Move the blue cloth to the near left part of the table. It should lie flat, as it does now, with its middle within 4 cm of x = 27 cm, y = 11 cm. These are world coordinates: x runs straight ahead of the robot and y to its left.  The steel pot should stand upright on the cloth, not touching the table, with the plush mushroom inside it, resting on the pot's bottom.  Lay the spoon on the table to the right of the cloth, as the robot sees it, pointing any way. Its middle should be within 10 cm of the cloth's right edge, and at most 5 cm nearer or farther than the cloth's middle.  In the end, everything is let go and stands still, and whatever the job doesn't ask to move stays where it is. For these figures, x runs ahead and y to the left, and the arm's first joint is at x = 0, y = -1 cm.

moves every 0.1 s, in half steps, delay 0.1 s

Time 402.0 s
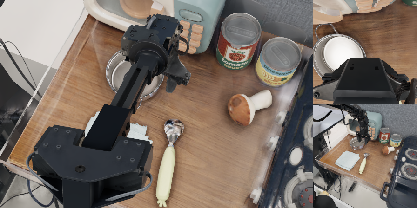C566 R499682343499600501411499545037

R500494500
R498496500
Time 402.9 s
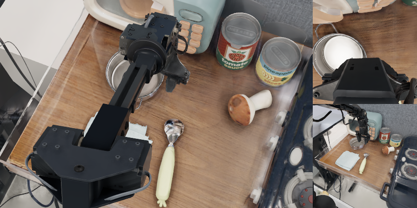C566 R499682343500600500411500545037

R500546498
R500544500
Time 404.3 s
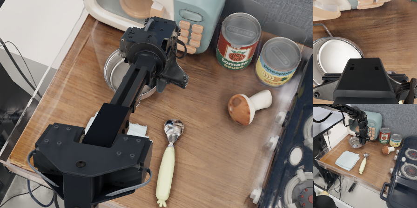C566 R499684342500600498411501545006

R502482504
R502482502
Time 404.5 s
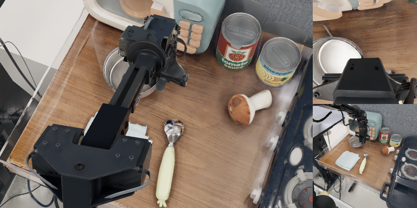C566 R499683342500600498411501545006

R502482502
R502482504
R502486504
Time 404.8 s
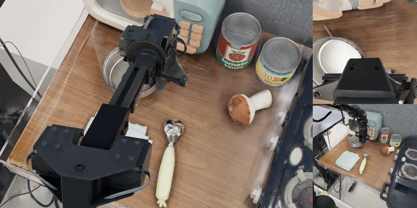C566 R499683342500600498410501545006

R502490502
R502496500
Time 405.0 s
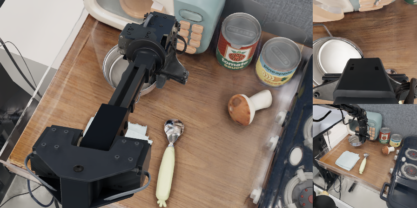C566 R499682342500600499410500544006

hold
hold
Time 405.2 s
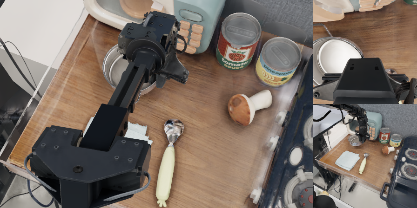C566 R499681342500600499410501544006

hold
R493500482500506500495
R488500465500510500495
R481500445500514500495
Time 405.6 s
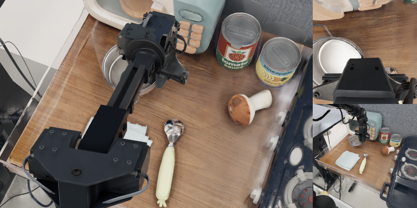C566 R498681341500600499411501546006

R476504434500518500495
R478502439500516500495
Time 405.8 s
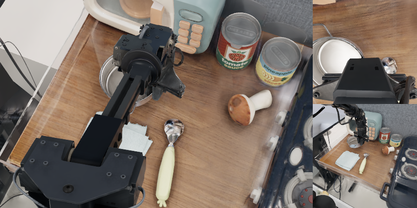C566 R497681335500600498414501552006

R480502441502516500495
R474504434502518500495
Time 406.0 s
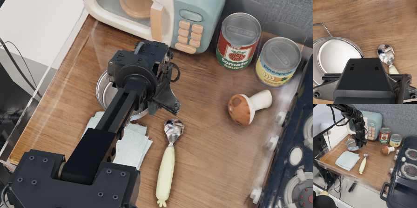C566 R496681329499600498418501557006

R472504432502516500495
R474504436502518498495
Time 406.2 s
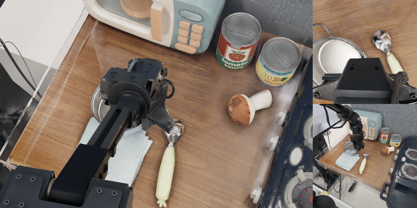C566 R494681322499600498422501563006

R476506440502520498495
R477508451502518500495
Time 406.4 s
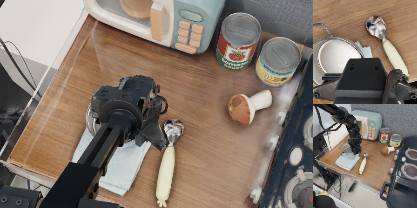C566 R492681316500600498427501568006

R486508469500510500495
R489512477
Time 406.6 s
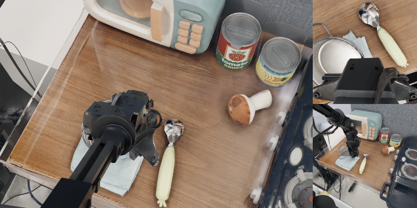C566 R490681312499600498431501572006

R489516477
R489518477
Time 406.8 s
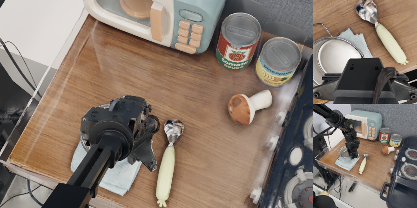C566 R489682310500600498431501573006

R491516481
R493512488
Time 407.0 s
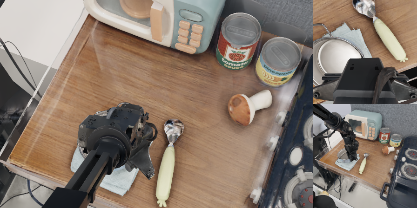C566 R489684308500600497431502572006

R496514492
R496518498
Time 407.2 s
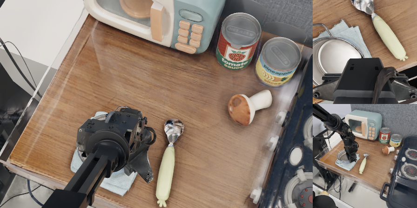C566 R488684307500600498431502572006

R496522496
R496524494
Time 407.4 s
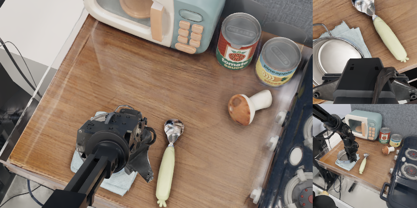C566 R488685307500600499431501572006

R496520494
R496516494498502502519
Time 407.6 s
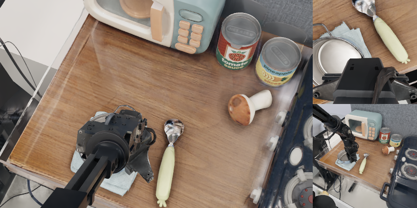C566 R489686307501600500431501572006

R496512494498502502519
R498512494498500500514
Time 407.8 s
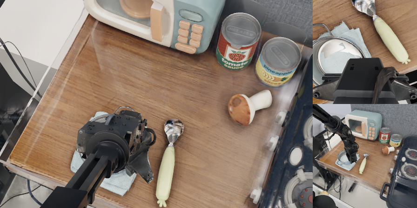C566 R489686307501600500431501572016

R496512494
R496512494
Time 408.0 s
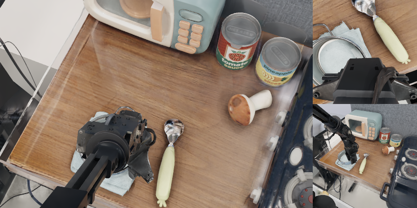C566 R489686307501600500431501572023

R496508494
R498504496
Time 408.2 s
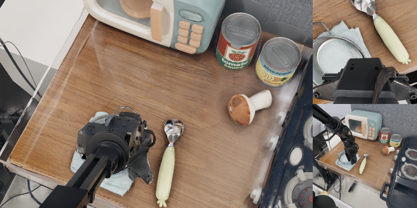C566 R488687307501600499431501572023

hold
hold
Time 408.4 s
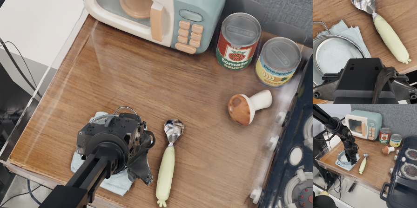C566 R488687307501600499431501572023

hold
hold
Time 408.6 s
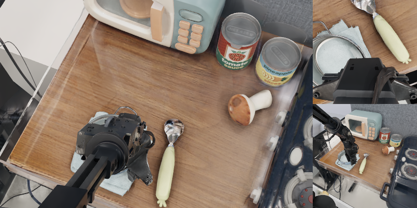C566 R488687307501600499431501572023

R502478500
R502456500
R531442516498506500500
R560434536498510498500
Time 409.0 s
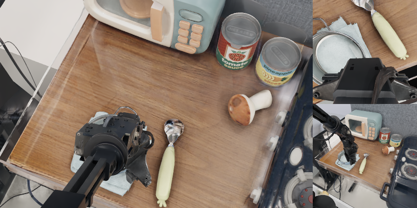C566 R488684306500600496431502573023

R577454545496512494505
R578476541494514492505
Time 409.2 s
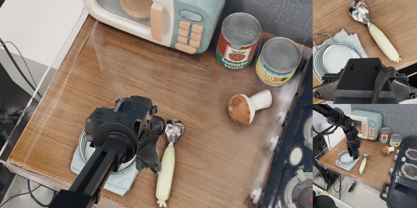C566 R494678310501600497434503575024

R574492533490514493500
R553494521492510498500
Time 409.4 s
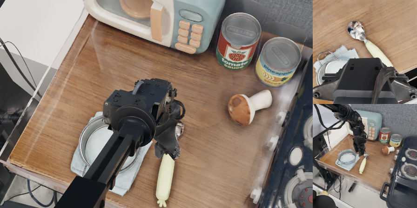C566 R501677314503600495437506577028

R555494523494512498500
R562492528492512496500
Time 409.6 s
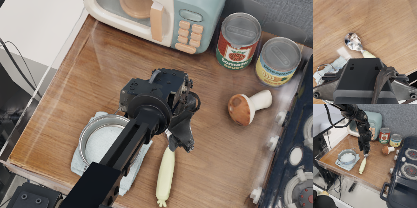C566 R505676317503600493440508579028

R572494532490514493500
R553494521492510496500
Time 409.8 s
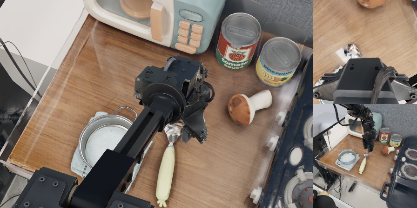C566 R511676320505599490443511581028

R553496521492510498505
R565492526492512496505
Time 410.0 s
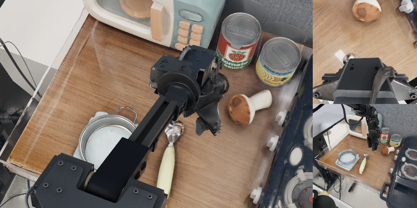C566 R516676323506599488445513583029

R574492533492514494500
R555494519492512498500
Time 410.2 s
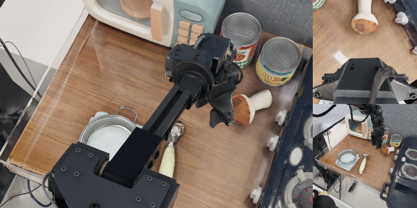C566 R522675326507599486449516584032

R555496519492514496500
R561496524490516495500
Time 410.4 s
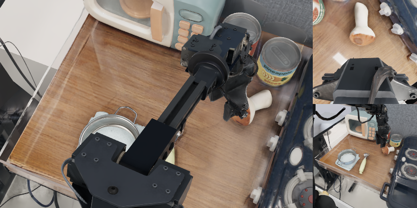C566 R527675328507598483452518586032

R561496526490516493500
R547498515492512496500
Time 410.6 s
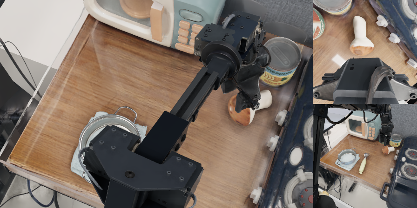C566 R533675331508598480457522588032

R535508510494506498500
R529510510
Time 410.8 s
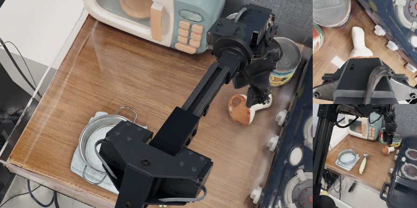C566 R537676333509597478460524589032

R524512507
R522510503496504500500
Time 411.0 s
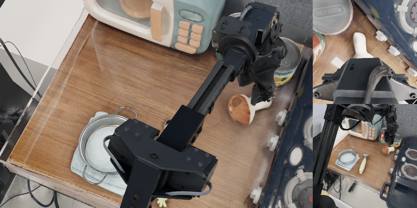C566 R539677335509597477461524589032

R520504501
R518504501
